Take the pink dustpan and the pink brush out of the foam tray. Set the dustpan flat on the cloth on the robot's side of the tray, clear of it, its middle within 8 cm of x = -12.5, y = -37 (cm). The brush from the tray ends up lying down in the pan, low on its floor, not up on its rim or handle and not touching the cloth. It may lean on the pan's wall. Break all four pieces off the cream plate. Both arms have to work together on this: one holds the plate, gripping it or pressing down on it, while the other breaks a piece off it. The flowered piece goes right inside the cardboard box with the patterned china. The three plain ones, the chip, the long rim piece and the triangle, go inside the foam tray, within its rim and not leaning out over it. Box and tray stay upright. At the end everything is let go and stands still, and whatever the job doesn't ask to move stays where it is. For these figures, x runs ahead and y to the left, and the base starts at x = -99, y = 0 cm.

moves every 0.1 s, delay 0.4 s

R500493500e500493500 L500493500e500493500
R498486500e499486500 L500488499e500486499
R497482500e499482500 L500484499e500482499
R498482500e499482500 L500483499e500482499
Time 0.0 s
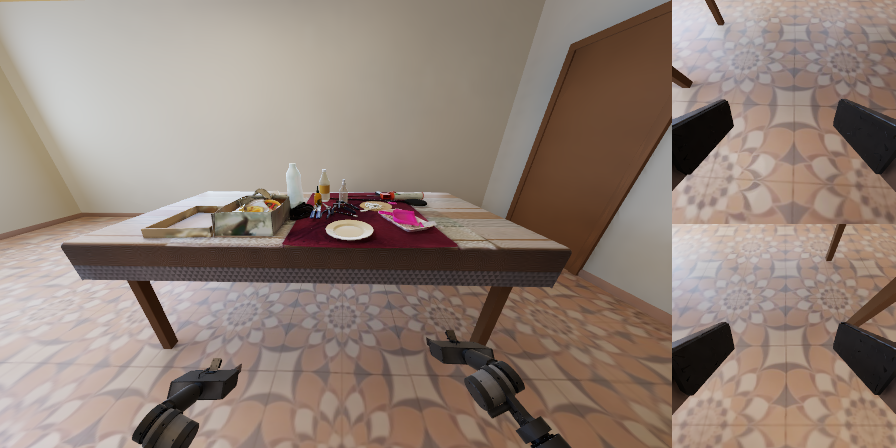C523 R600675375501567574600501498086e606634251 L398688359498568574600501502087e396637234 E500523

R498482499e499482500 L500483499e500482499
R498482499e499482500 L500483499e500482499
R499482500e499482500 L500483499e500482499
R499482500e499482500 L500482499e501482499
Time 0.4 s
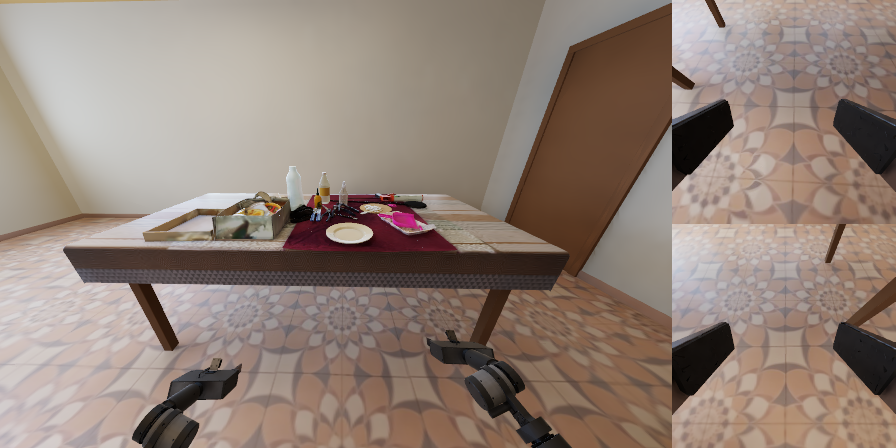C522 R602672379501567574600501497086e607632255 L401686363498568573600501502087e398635239 E500523

R498482500e499482500 L500483499e501482499
R498482500e499482500 L500483499e500482499
R498482500e499482500 L500482499e500482499
R498482500e499482500 L500482499e500482500
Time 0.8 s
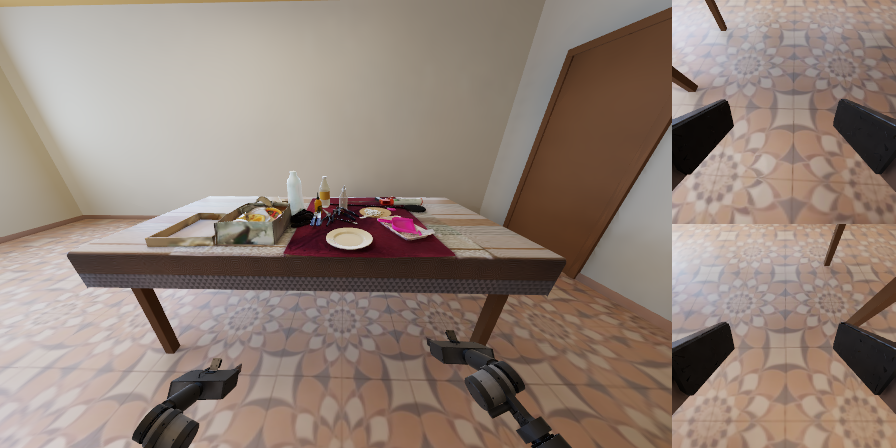C522 R598673372501567574600501497086e604633248 L397686356498568573600501502087e394636232 E500523

R498482500e499482500 L500483500e500482500
R499485499e499485500 L500486500e500485500
R498492499e499492500 L500493499e500492500
R498498500e499496500 Le500496499
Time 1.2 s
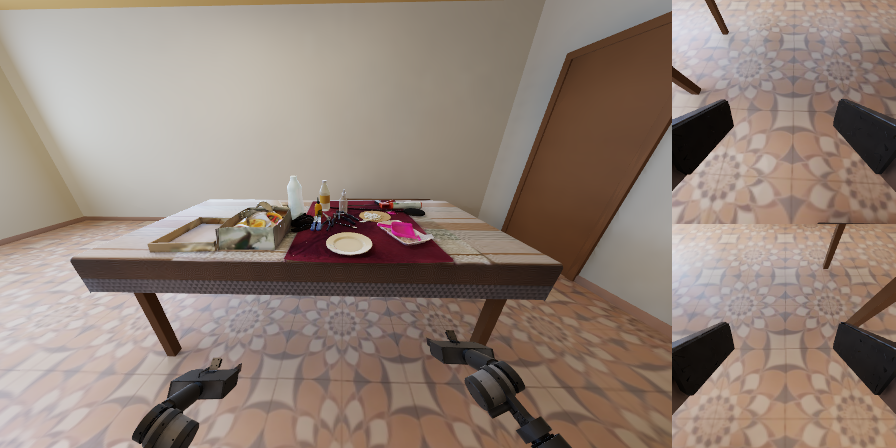C523 R605678372501567574600501498086e611638249 L404691356498568574600501502087e402641232 E500523

Re498496500 Le500496500
Re498496499 Le500496500
Re499496499 Le501496500
hold
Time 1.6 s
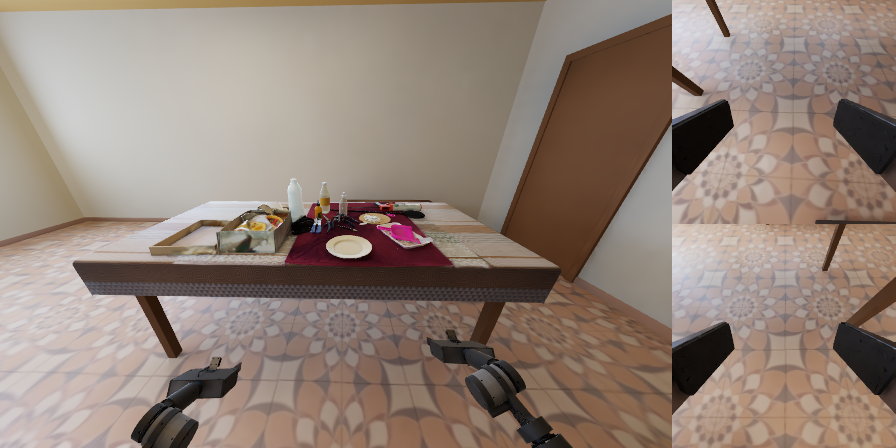C522 R602674376501567574600501498086e609635252 L401687359497567574600501503087e399638234 E500523

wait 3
R503498501e502499499
R510493503503501500500e508498498
R519486505506501500500e516498494
R527478507509501500500e525496492
R532470509511501500500e531493491
R536462508513500499500e537490489
R536453506515499500500e543485486
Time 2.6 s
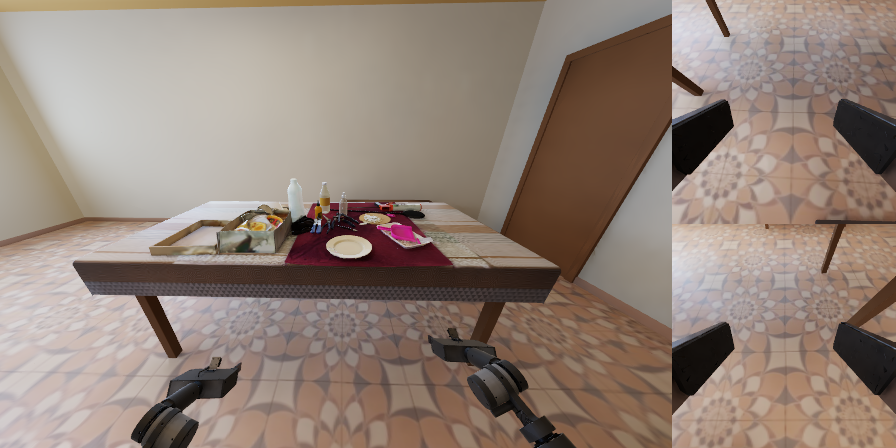C522 R606671377501564577600502497086e613634251 L401687359497567574600501503087e399638234 E500523

R533447503515497500500e547480484
R527441500515494500500e549475483
R518437495515492501500e549469481
R507437490514489501500e548463480
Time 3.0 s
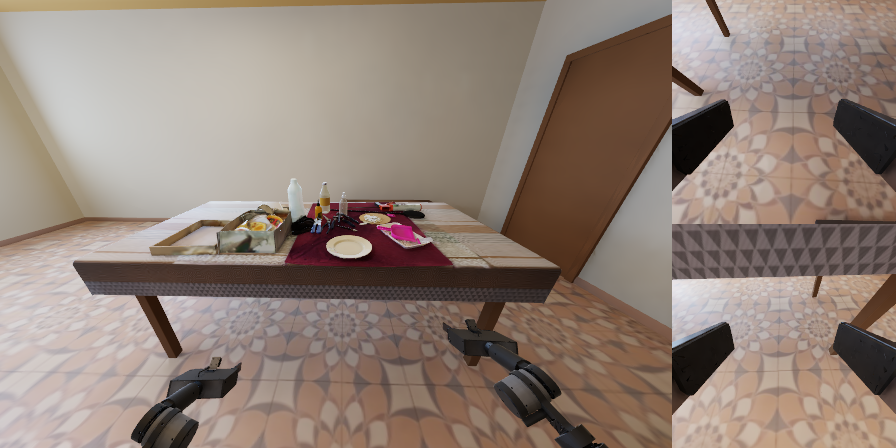C522 R620655381501548588600503497086e628630246 L401687359497568574600501503087e399638234 E500523

R496437484513486501500e547456479
R485439478511484502500e543450480
R474444472508481503500e539445482
R466450466504479503500e534440484
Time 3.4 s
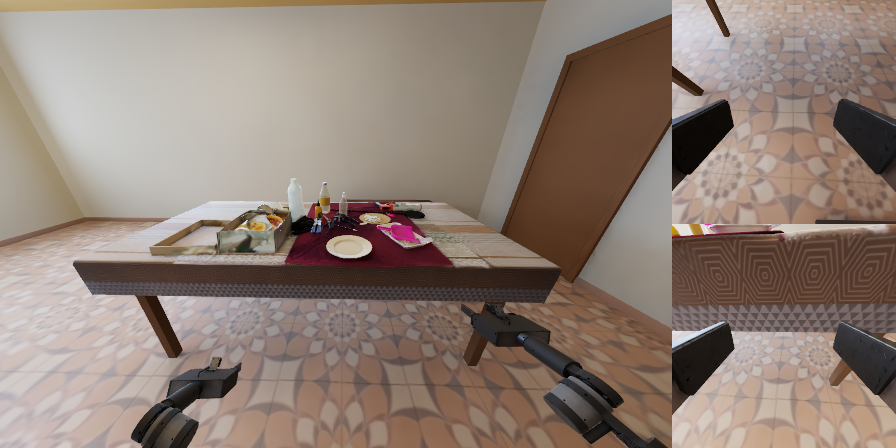C522 R628628379489526596599504510086e648617239 L401687359497568574600501503087e399638234 E500523

R459458460501479503500e528438486
R455466456498478503500e521437489
R456472455494479506500e515437493
R456478452493479503500e509437495
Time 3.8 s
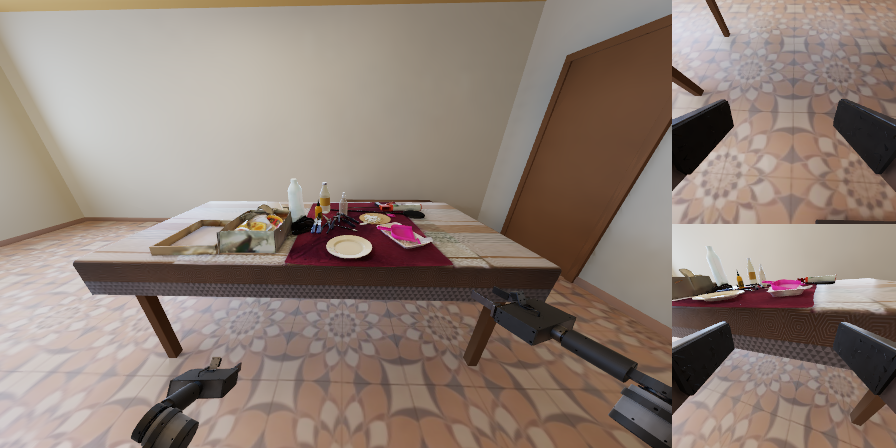C522 R617604368462513592592509537086e664595232 L401687359497568574600501503087e399638234 E500523

R457483451491481504500e504440497
R461486452490483504500e500445499
R466489455488485505500e496451501
R473488461489487504500e495458501
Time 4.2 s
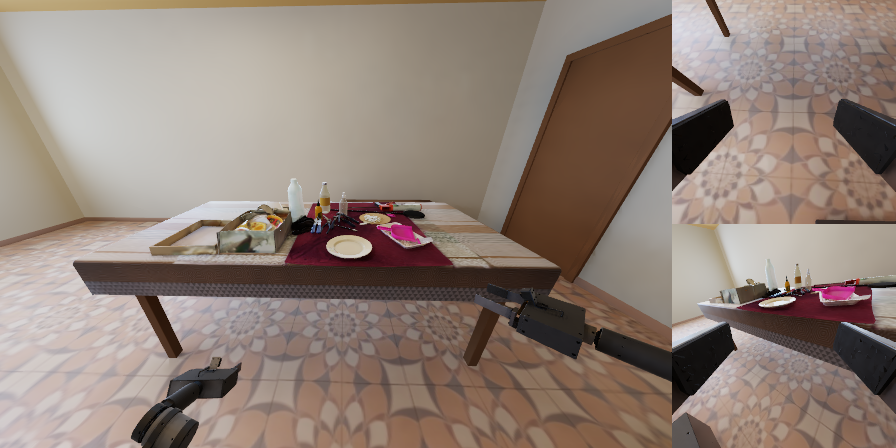C522 R600592351437514576578515561086e671572228 L401687359497568574600501503087e399638234 E500523

R476494466490489503500e494464503
R481496472492492502500e493471503
R487496480494494501500e494479502
R493498488496497501500e497488501
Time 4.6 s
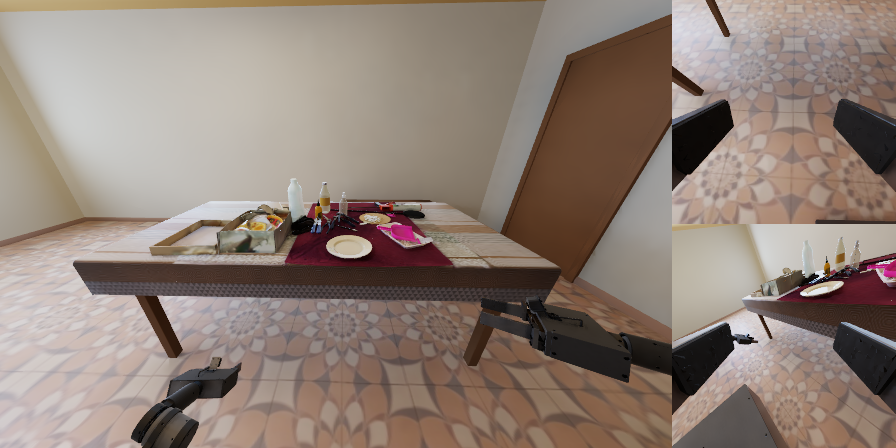C522 R584586331420519556559532574086e671551228 L401687359497568574600501503087e399638234 E500523

R498499495e499495500
hold
hold
hold
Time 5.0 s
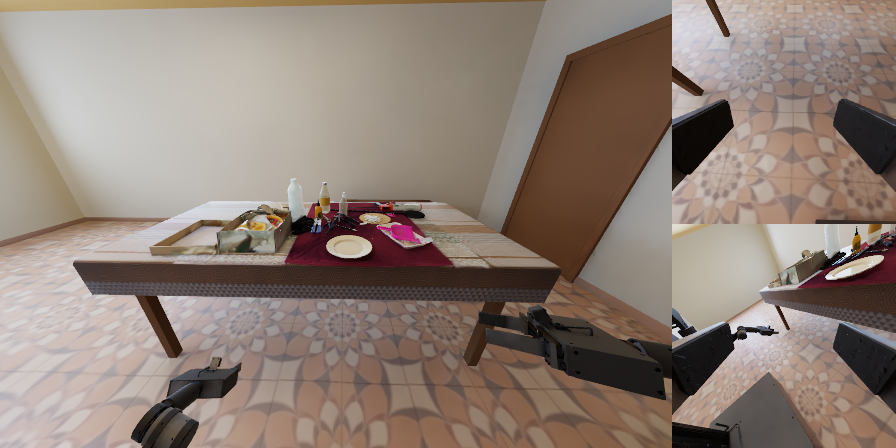C522 R577585320413523544550542576086e669540229 L401687359497568574600501503087e399638234 E500523

hold
L498500500e499499500
L493501499e495499500
L487501497498500500500e489498501
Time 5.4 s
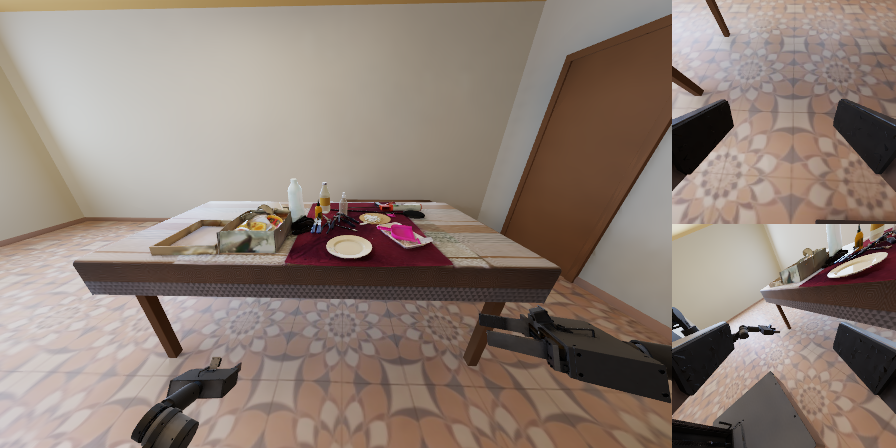C522 R577585319413523544549542576086e668539228 L401687359497568574600501503087e399638234 E500523

L480502496497500501500e483497502
L473502495497499501500e478495502
L468501494496499500500e474494502
L464498494496500500500e470492503
L460495494496500501500e467489503
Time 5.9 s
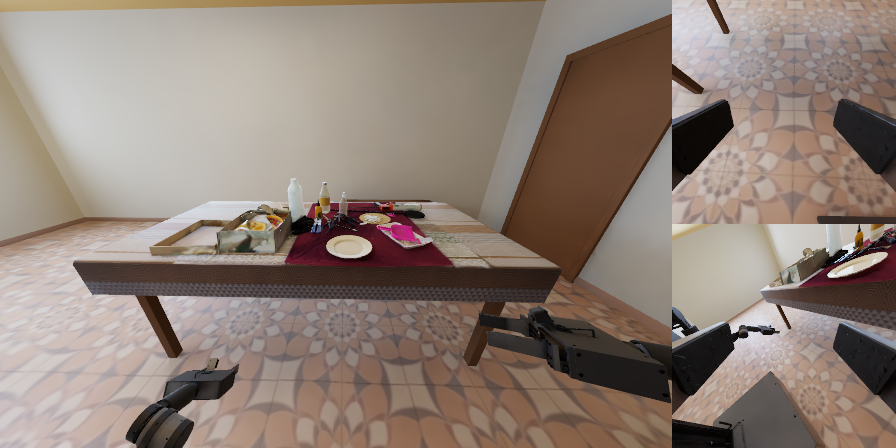C522 R577585319413523544549542576086e668539228 L396688357498569572600501503087e395637234 E500523

L458491494495499501500e463486504
L457486495495500500500e461482505
L456480496496501501500e459478504
L458474496496501501500e459475504
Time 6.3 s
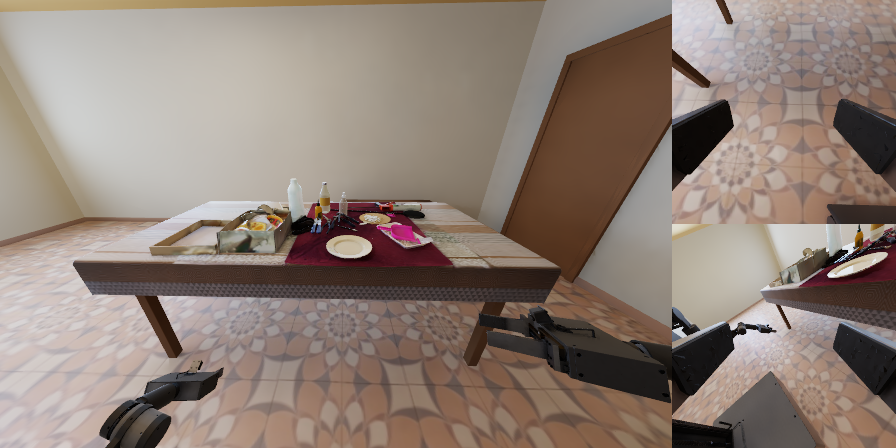C522 R577585319413523544549542576086e668539228 L383688355497573568600501503087e384634235 E500523

L461469496496502500500e459471505
L465463498497503500500e460466505
L470458499497503500500e461463506
L478455498497504500500e465460507
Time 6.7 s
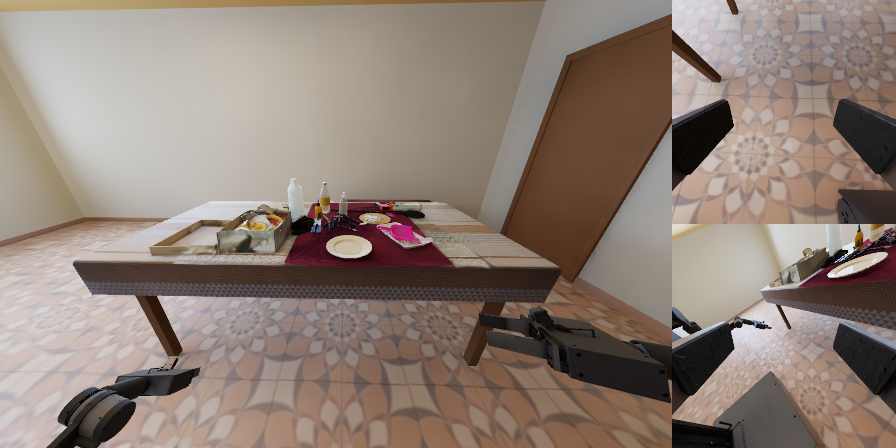C522 R577585319413523544549542576086e668539228 L363681352497578562600502502087e366625236 E500523

L483449498497506500500e467456506
L490446498497507500500e470453507
L497445497497508501500e474451507
L504446495497509501500e478450506
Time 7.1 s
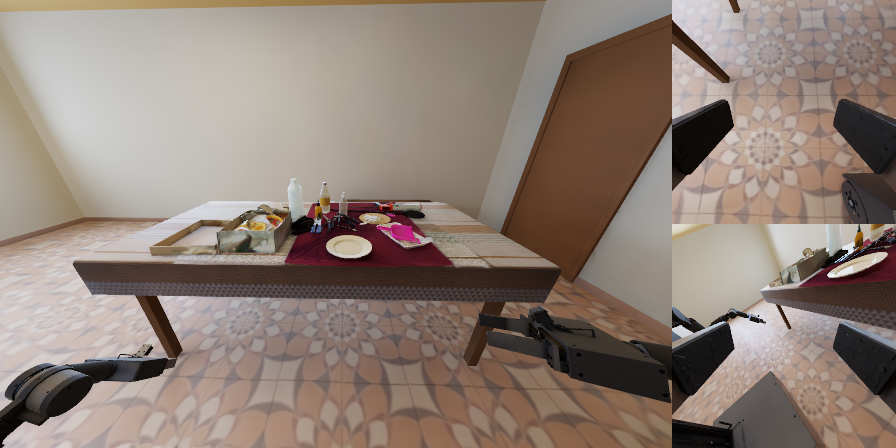C522 R577585319413523544549542576086e668539228 L350664351500581559600502497087e350610239 E500523

L510447493497509500500e483451505
L515448491497511501500e486449505
L520450489497511502500e490450505
L524454486496511502500e494452506
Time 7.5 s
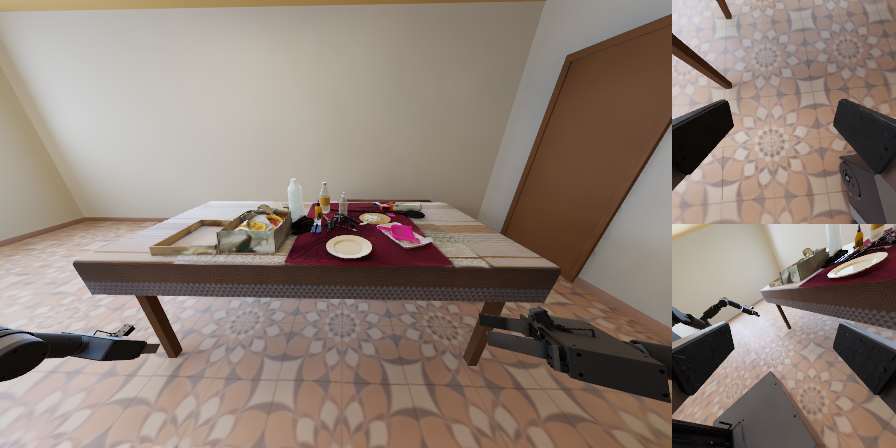C522 R577585319413523544549542576086e668539229 L349644350505583555599502487087e339593241 E500523

L526460485495511502500e498455506
L528464483495511502500e500456505
L527467482495511502500e503459503
L527473480495510502500e504463503
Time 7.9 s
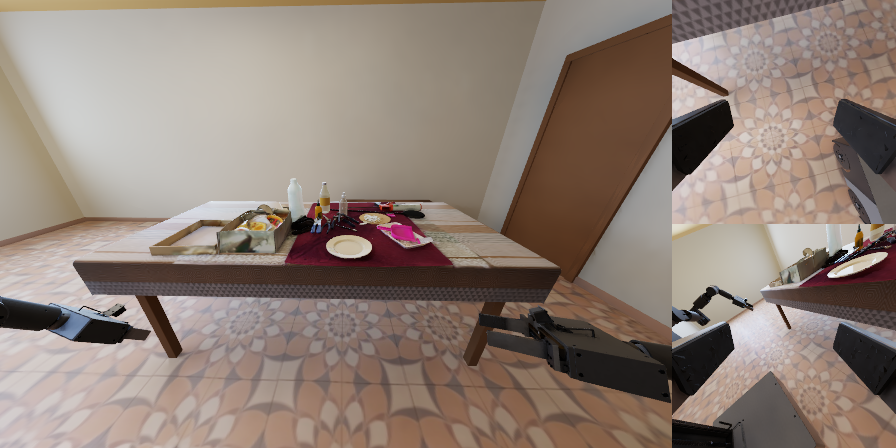C522 R577585319413523544549542576086e668539229 L357620345513586548595503469087e334570243 E500523

L526479480495509502500e505468503
L522478484496508502500e506471502
L518484485496506502500e506476502
L515490486496505502500e505481501
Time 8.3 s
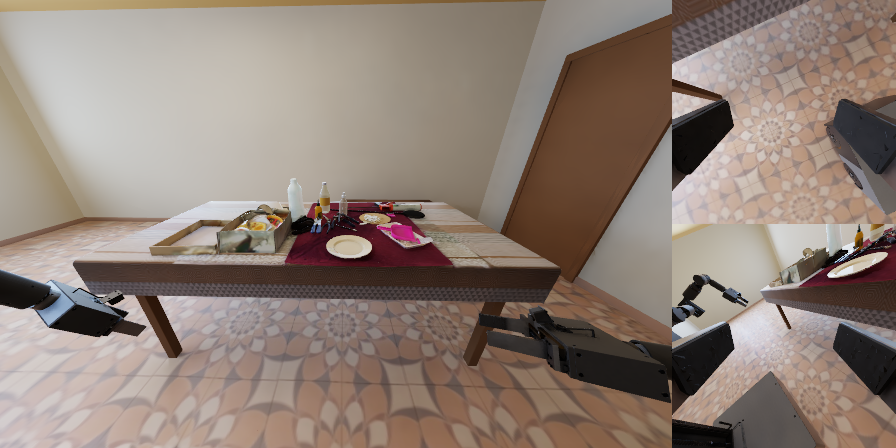C522 R577585319413523544549542576086e668539228 L369606337518590539589503454087e334553245 E500523

L510492490498504502500e504486501
L506496495e502493500
L502498498e501497500
hold
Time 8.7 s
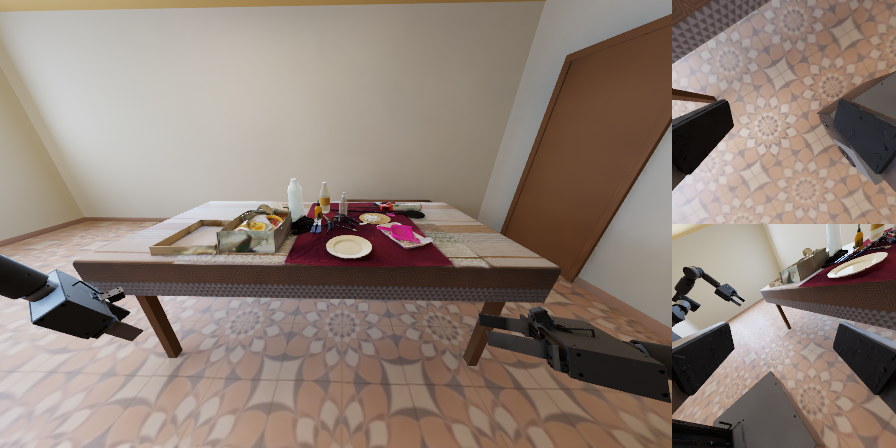C522 R577585319413523544549542576086e668539228 L377599330519593532584502446087e336543246 E500523

hold
hold
hold
R484498507498497488469 L526490498498500500470
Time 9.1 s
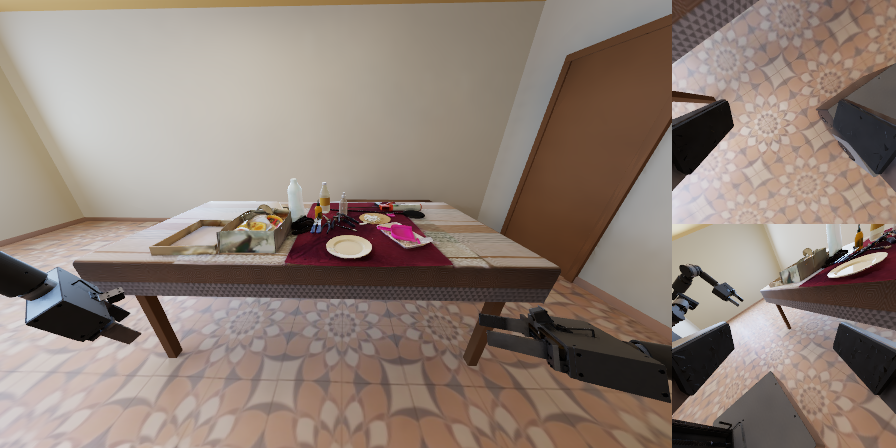C522 R577585319413523544549542576086e668539229 L379598329518593531583502444087e337540246 E500523

R469496514496495477469 L551480495497500501470
R462498516494494472489 L559477494497501502489
R461498515494494472500 L559477493497501502500
R464497515495494472500 L559478493496501502500
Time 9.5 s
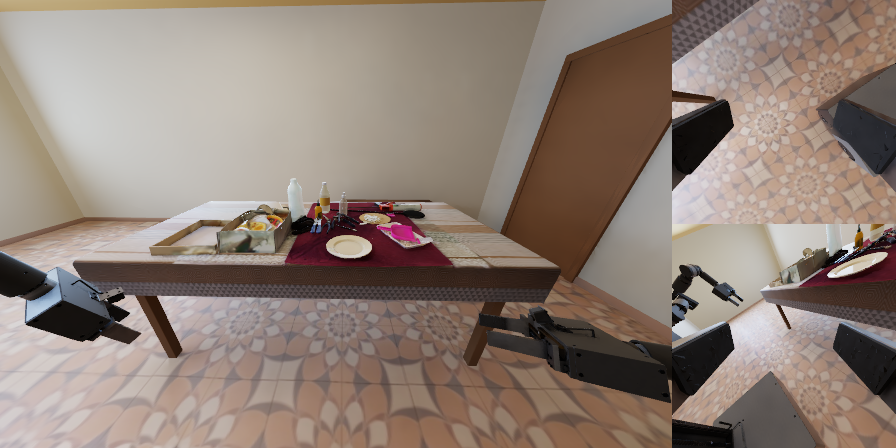C522 R574583320414528542551540576067e664531233 L383597329519594530583501444067e340534247 E500523

R464496515495494471500 L559478494496501502500
R464496514495494472500 L558479494497500502500
R463496514496493472500 L560478493497500502500
R464497514495494472500 L534487495e527488510
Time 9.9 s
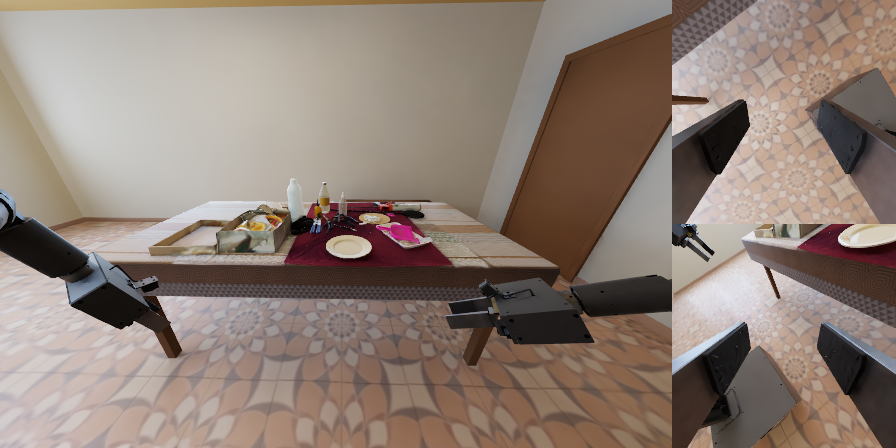C522 R559582327430564532558524578057e639504248 L408587326517595525582501443058e356512252 E500523

R465497514495494472500 L508498498e504500505
R480499506497496484500
R495502500499498495500
hold
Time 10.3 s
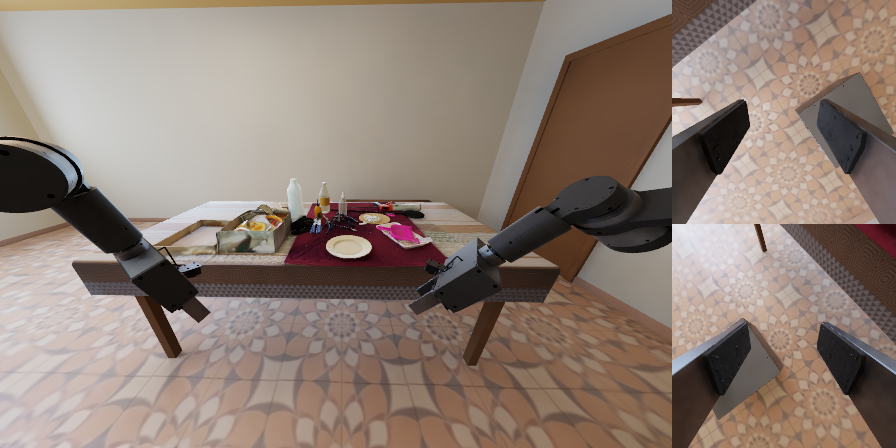C522 R544580334460589523559506581057e600490255 L430579324515596522582500443057e373501257 E500523

hold
hold
B505498501
B509495501
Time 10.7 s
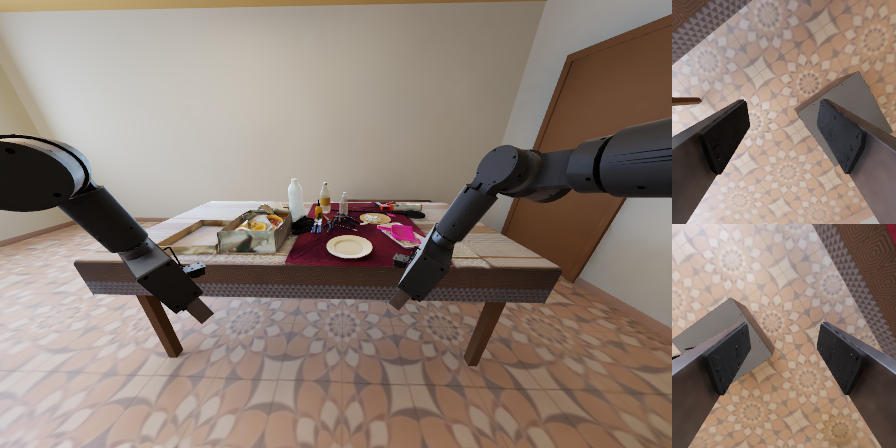C522 R538580335472594519555500583057e582492259 L430579324515597521582500443057e374501259 E500523

B513493501
B516491501
B517491501
B517491501
B517491501
B517491501
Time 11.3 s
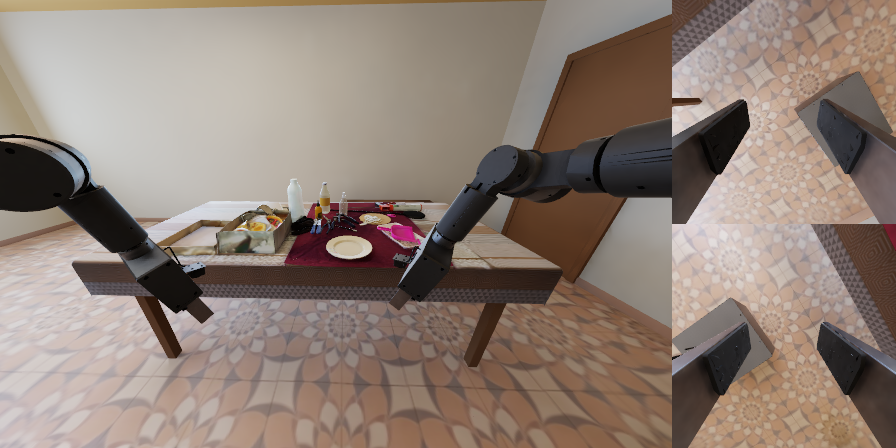C522 R538580336472594519555500583057e582492259 L430579325515597522582500443057e374501259 E500523

B517491502
B517491502
B517491501
B517490501
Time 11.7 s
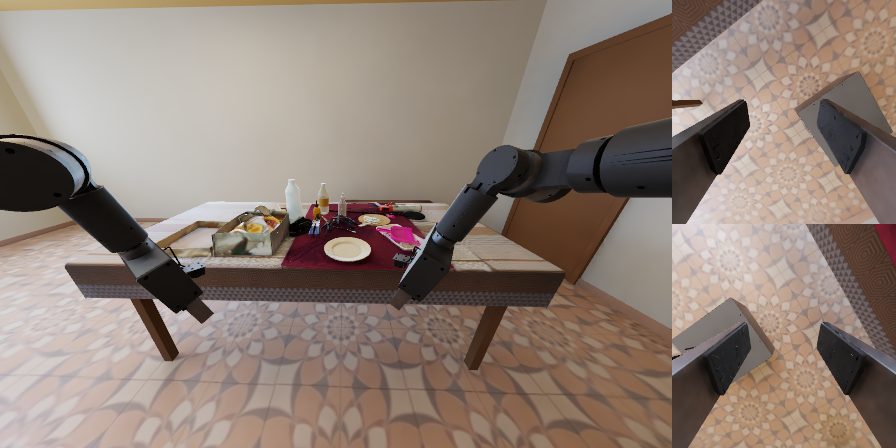C522 R538581333472594519556500583057e582493256 L430580323515597521582500443057e373502257 E500523

B517490501
B517490502
B517491502
B517491502
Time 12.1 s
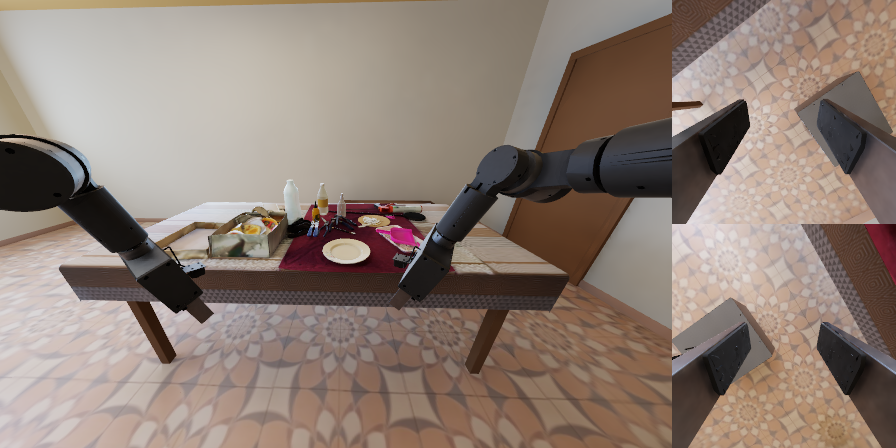C523 R537580332472594519556500583057e581492254 L429579322515597521582500442057e373501256 E500523

B517491501
B517491501
B517491501
B517491502
